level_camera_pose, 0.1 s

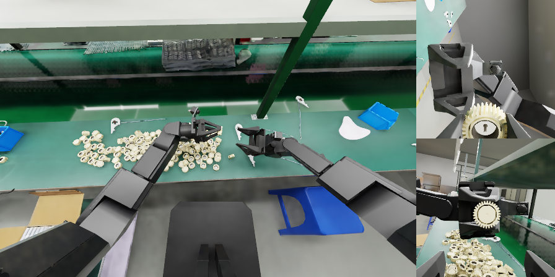R 123 437 257, -94 -33 12, 18 -15 97, 59. L 37 411 272, 100 -8 1, -8 -98 -16, 30. Base. Camera 641, 0 87 50, 100 0 0
R531609314406467512518485597059 L509603318600492501492402484030 B500500500

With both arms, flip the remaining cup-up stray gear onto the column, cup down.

R530609314407467512518485597060 L510603318600492501492402484023
